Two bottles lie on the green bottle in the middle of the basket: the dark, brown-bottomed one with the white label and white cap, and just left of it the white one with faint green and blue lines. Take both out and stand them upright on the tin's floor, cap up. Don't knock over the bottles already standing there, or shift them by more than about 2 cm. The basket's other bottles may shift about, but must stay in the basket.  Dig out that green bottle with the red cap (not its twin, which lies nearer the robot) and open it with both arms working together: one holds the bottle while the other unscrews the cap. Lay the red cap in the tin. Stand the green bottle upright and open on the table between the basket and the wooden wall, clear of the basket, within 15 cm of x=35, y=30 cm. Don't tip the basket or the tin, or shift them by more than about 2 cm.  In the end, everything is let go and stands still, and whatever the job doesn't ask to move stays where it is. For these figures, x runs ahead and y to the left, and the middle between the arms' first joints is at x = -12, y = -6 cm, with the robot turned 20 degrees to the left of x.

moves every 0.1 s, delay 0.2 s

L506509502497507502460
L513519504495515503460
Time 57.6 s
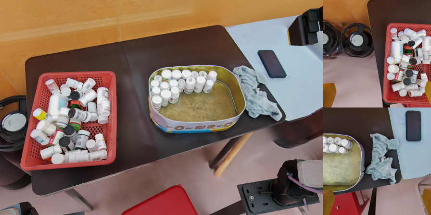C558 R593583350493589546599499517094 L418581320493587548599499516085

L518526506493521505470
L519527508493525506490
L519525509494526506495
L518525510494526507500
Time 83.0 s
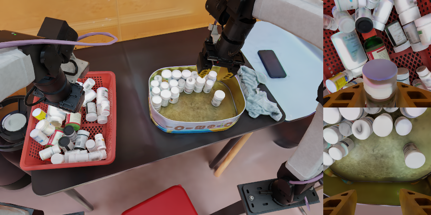C558 R545626353485598489599515498045 L452629329494596526595513472029

R468488490488510511500 L535485516520510496490
R466487489487511511500 L539484520523511496490
R472489492489510509500 L532484517520509496490
R468488491489510511500 L538482520522511495490
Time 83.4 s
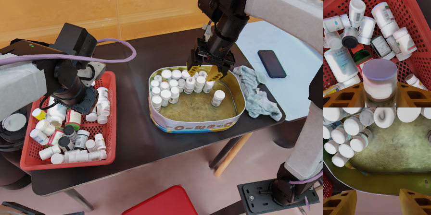C558 R536623351474595482596524488045 L461629330496592539591520463029

R465487491487511512500 L541480522524511495490
R470488494490509510500 L533481519520509495490
R465487494489510511500 L540479520522512495490
R462486494488511512500 L542477522524513495490
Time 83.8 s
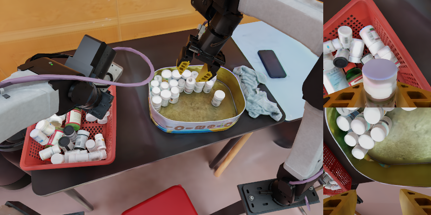C558 R527620349464590477592531477045 L472629332501586551586526455029

R468488497491509511500 L533480518521511496490
R467488497491509511500 L537478518521512495490
R469488497491509511500 L535477520520511495490
R468488498491509511500 L536478519520511496490
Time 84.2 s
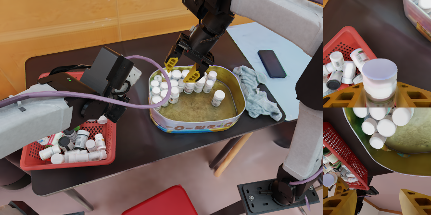C558 R519618346455585473587535466045 L480628335507578562581532451029

R474489499494506509500 L530481515516510496490
R477490500494505509500 L526484513514509496490
R479490501495505508500 L523484512513508496490
R480491501495505508500 L525485511513508496490
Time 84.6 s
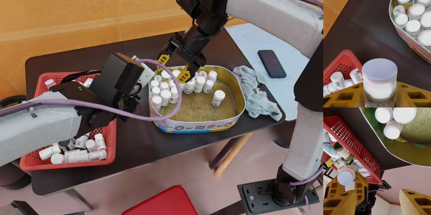C558 R512616345447580471582538457045 L487626338512569571576539449029

R481492501496504507500 L524485510512508495490
R482493501496503507500 L522485509511507495490
R484493501496503506500 L520484509510506495490
R484494500496503506500 L521485508510507495490
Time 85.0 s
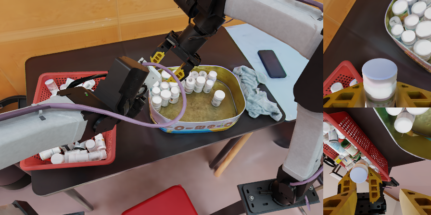C558 R509614345443577471578540452045 L491626340515565575574543448029

R484494500496502506500 L520486507510507496490
R487495500497501506500 L518486506509506496490
R490496500498501505500 L515486505507505495490
R492497501498500504500 L512486505506504495490
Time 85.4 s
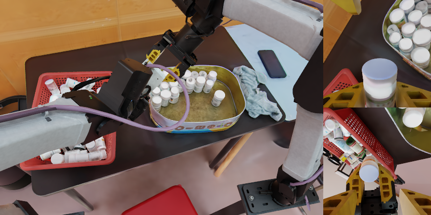C558 R506613344440575470576541450045 L493626341517562577572545447029

R494498500498500503500 L511487505506503495490
R495499499498500503500 L511487504505503495490
R495499499498500502500 L511487504505503495490
R496500500 L510489503504503496490
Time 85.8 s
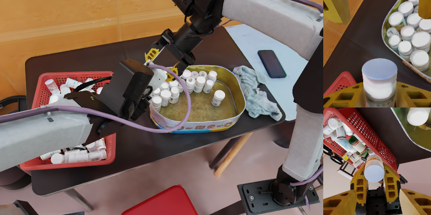C558 R505613345439574471575542449045 L494625341518560578572546448029

R497500500 L508491502503503496490
R498500500 L506494501502503497490
R499499501 L504496500501502498490
R499497501 L502498499
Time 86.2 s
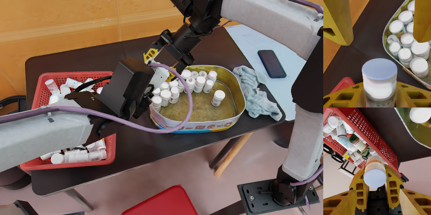C558 R505613344438573469575541448045 L496623342521557579572546448029

R499497501
R499497501
R499498501
hold
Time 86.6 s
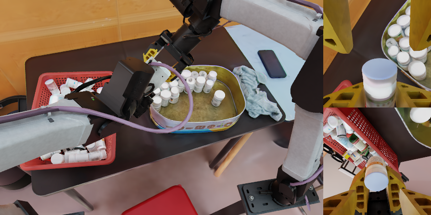C558 R504613344438572469575542448045 L496622342522557579572545447029

hold
hold
hold
hold
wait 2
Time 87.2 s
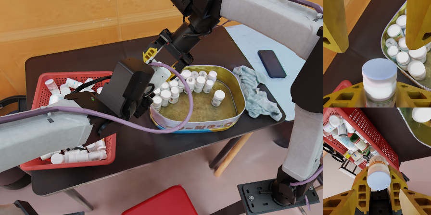C558 R504613345438572470575542449045 L496622342523557579572545447029

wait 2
R497504498
R494508497501500500500
R492510496
R494513496
R496513497501501498500
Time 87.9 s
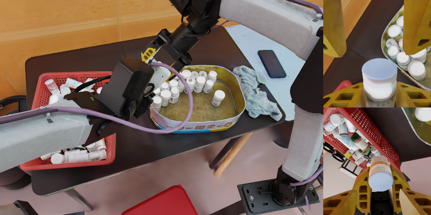C558 R502613344437572470574544449045 L496622342522557579572545447029

R497513498501502498500
R497513498501502498500
R498513498502502498500
R500509499502502498500
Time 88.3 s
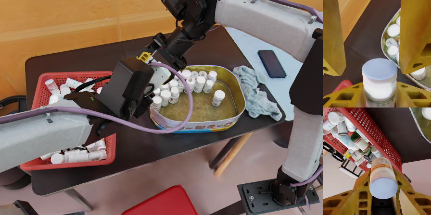C558 R500616342437572470574543449045 L496622342522557579572545447029

R502506501502502498500
R503503501
R504503501
R504503500
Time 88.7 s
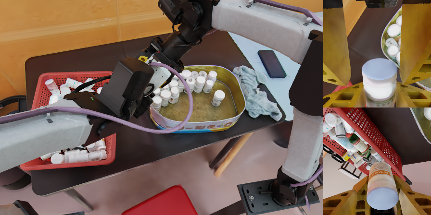C558 R499617342437572470574543449045 L496622342522557579572545447029

R505503500
R504502500
R503498500
R502495500
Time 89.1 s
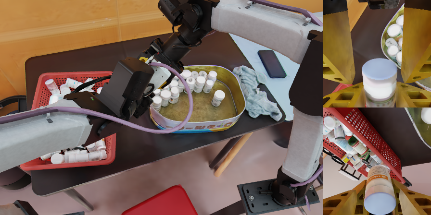C558 R499619342439573471575542448045 L496622342522557579572545447029

R501495500
R501495500
R500497500
hold
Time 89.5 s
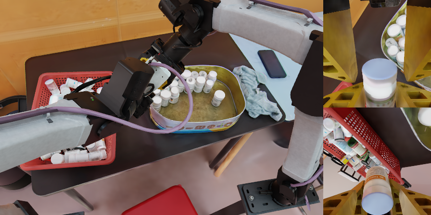C558 R500618342438574472574543449045 L496622342522557579572545447029

hold
hold
R500500500500499500468
R500500500500499500468
R500500500500500500484
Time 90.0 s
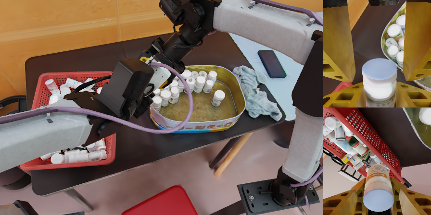C558 R500618342438574472574543449030 L496622342522557579572545447029

R500500500500500500486
R500500500500499500486
R500500500500500500486
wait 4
L500500500500500500523
L500500500500500500523
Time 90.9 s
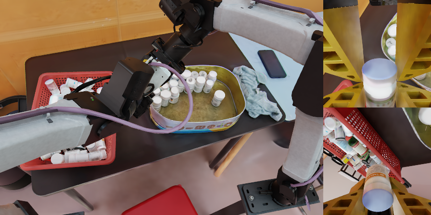C558 R500618342438574472574543448028 L496622342522557579572545447029

L500500500500500500517
hold
hold
hold
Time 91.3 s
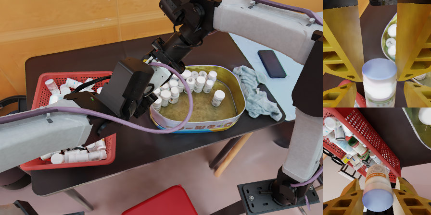C558 R500618342438574472574543448028 L496622342522557579572545447050

R511501506501498498490 L493495489498497500500
R522502513503496496490 L486491478496494500500
R534505511506492492490 L475495476491488500500
R542509508509490489490 L467504480487482501500
R546515499510487485490 L462517485482477503500
R546514493511485484490 L462520488481475503500
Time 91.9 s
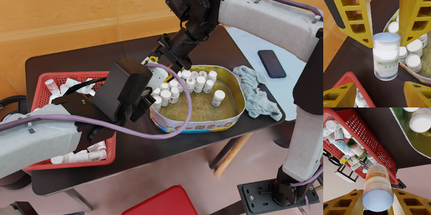C558 R508618346444579473580542456028 L491620335516562577576542451050

R549512491511485484490 L462519491482474502500
R551510492512485484490 L460521492481473503500
R552510493512486483490 L459522491481473503500
R551510493512485483490 L460520490481473503500
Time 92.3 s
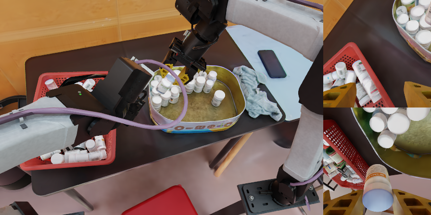C558 R519621344457587476589536471028 L483624332501573568584536460050

R551511493511485483490 L460519489481473503500
R551511494511485483490 L461518488481473503500
R550514494511486483490 L462518487481474503500
R548517495512486483490 L463519486481475503500
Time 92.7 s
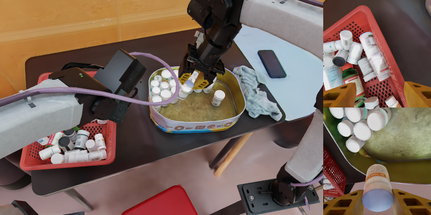C558 R532623342473595482596525488028 L473629331484583553591533476050

R542525497512486483490 L465519485481476502500
R534530501512488485490 L469517485482478502500
R525529505510490488490 L475513487485482501500
R515527507509493492490 L481510488487485501500
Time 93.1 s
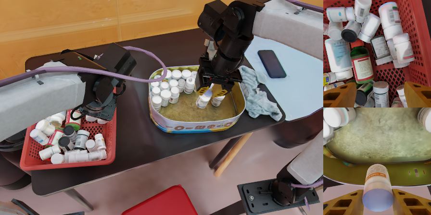C558 R545629338490599488599511502028 L462633329472590534594532492050

R508522508508495495490 L485508490489487501500
R504520507506496496490 L487507491490489501500
R502516505505496497490 L488506492491490501500
R501514504504497497490 L489505492492492501500
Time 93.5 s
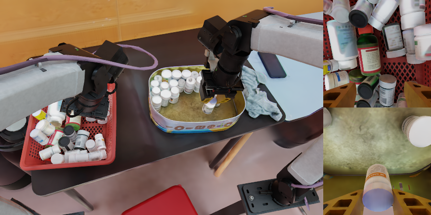C558 R549637340496600494600504508028 L458636327469592524595532500050

R502515502503498496490 L490504493493493501500
R503515501502498496490 L491505494493493501500
R504515500501498496490 L491505494493493501500
R504516500501499496490 L491505495493493501500
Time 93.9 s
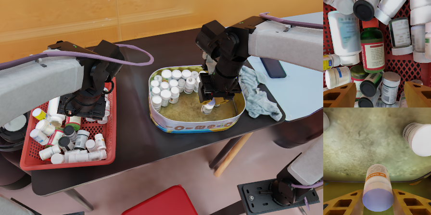C558 R548639340497600497599503511028 L456636326468593519595532504050

R504514499501499496490 L492504494493494501500
R504512499500499496490 L494503495494495501500
R503510499500499496490 L495502495495496501500
R504509499499500497490 L495502495495496501500
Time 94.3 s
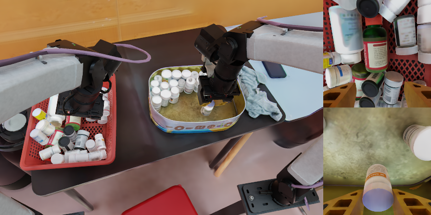C558 R549641341498600499599502512028 L455637326467593516594532506050

R504509499499500497490 L495502496495496501500
R504509498499500497490 L495502496495497501500
R504508498499500497490 L496502496496497501500
R503506498499500497490 L498501496497498501500
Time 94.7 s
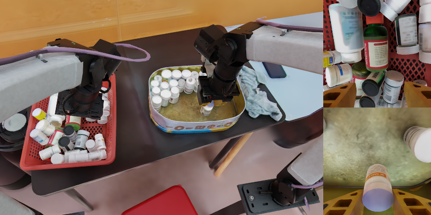C558 R549642341498600499599502512028 L455637326467593514594532507050

R501503499 L499500497
hold
hold
hold
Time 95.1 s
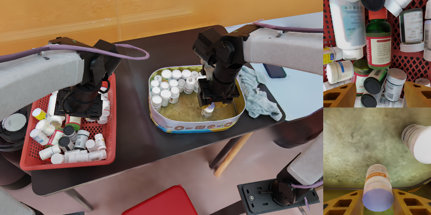C558 R549643340501600498599499512028 L454638325466593511594534508050

hold
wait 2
R500504500 L495513503
R500508500 L491524504501501500500
R500511500 L488532504
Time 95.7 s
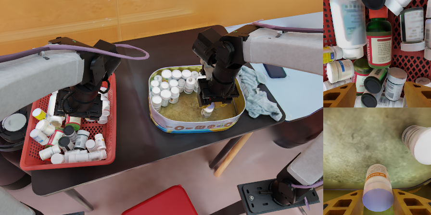C558 R549644340501600499599499513028 L453639325466593511594533509050

R500509500 L492526502
R500508500 L495521506502503500500
R500506500 L496517507503503500500
R500507500 L494518504502502500500
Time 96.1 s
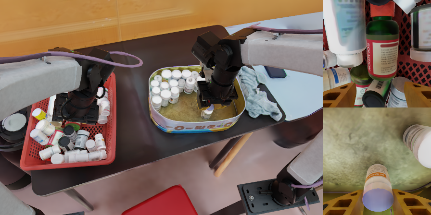C558 R549646340501600499599499513028 L451646326466593510594533510050

R500506500 L493518502
R501506500 L494516502
R501505499 L495514502501503501500
R501505499 L496513502500503501500
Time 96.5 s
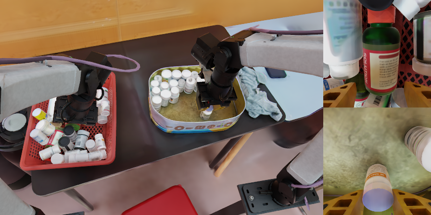C558 R549647340501600498599499513028 L449650327466593511594533511050

R501505499 L495513501500503501500
R501505499 L495512501
R501504499 L496510499
R501504499 L497507499
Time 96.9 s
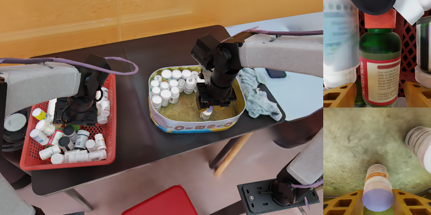C558 R549648340501600499599499513028 L448653327466593512594533510050

R501504499 L497505499
R501504499 L497505499
R501504499 L497505498
R501504499 L497505498
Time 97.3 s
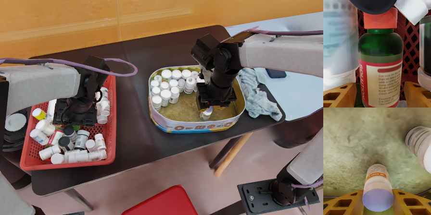C558 R549648340501600499599499513028 L448653327466593512594533510050

R501504499 L498504499
R501504499 L499502500
R501504499
R501504499
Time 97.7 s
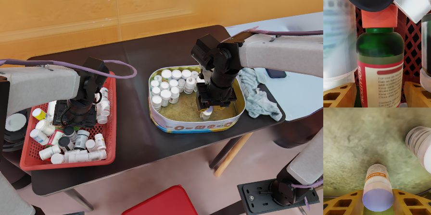C558 R549648340501600499599499513028 L448654327467593512594533509050

R501504499
R501504499
R501504499499500500515 L499499499500500501474
R501504499499500500515 L499499499500500501474
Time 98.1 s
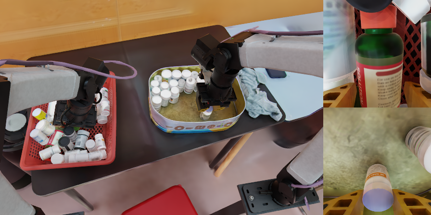C558 R549648340501600499599499513028 L448654327466593512594533508050

R501504499499500500512 L499499500500500500485
L499499500500500500486
R499497501 L500499500500500500486
R499497501
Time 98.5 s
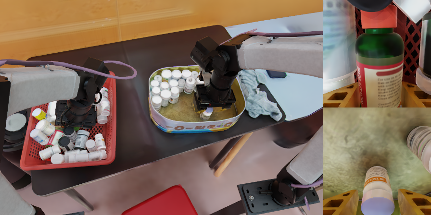C558 R549650340501600498599499513042 L448654327466593512594533508039

R499482501
R499467501
R499466501
R497458501500501502500 L500492498
R497453498499502502500 L500485496
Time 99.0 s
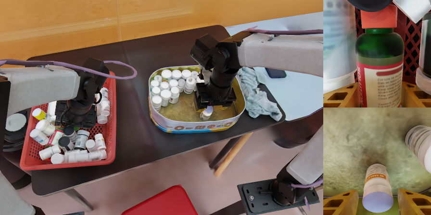C558 R549645341501600498599499513042 L448654327466593512594533508039

R498460497499502502500 L500484496
R492461497497507504500 L501468498
R488463495493512506500 L502454501
R484465497492514507500 L505444503504501499490
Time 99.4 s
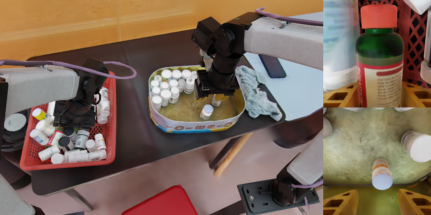C558 R547634343499600499600501510042 L447651325465593510594534507039

R483473497491514507500 L507442503505503500490
R487484494489513505500 L507447500505504500490
R486486494488514505500 L514456502509508501490
R483483497489516507500 L520462505513513501490
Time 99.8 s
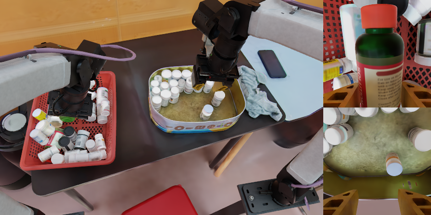C558 R542626344493600495600507499042 L448637328466593515594533508039

R480481499489517508500 L526469510518516501490
R479480499489518509500 L527474515521517501490
R478482499488519509500 L527482518522517501490
R478483499488519509500 L529486521523518501490
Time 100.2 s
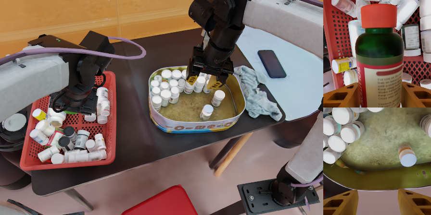C558 R536622345485598489598513484042 L454629328467589531594535499039

R478482500488519509500 L530486524525518500490
R478482500488519509500 L532484525526518499490
R478481501488519509500 L533480527527518498490
R478481501487519509500 L535478528528518497490
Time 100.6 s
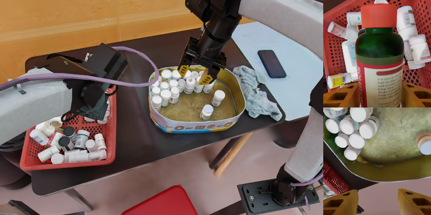C558 R529618346475595484592519467042 L461629330472582550591539487039

R477481501487519509500 L536477528529519497490
R477482501487519509500 L537476528529519497490
R477481501488519510500 L538473528530519496490
R476481501488519510500 L540470529530520495490
